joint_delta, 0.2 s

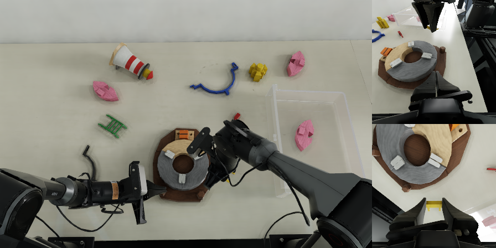R joints 42 96 -58 1 58 -12, 214 -113 83, -4 -3 -100, 79 -62 -1, 35. L joints -23 101 -14 61 -52 -7, 166 59 52, 14 -81 -57, -99 -17 -1, 0. Camera 9 -10 834, 42 -1 -91, -1 -100 0

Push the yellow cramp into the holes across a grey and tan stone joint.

R481511471529520595488 L500505500499524498500
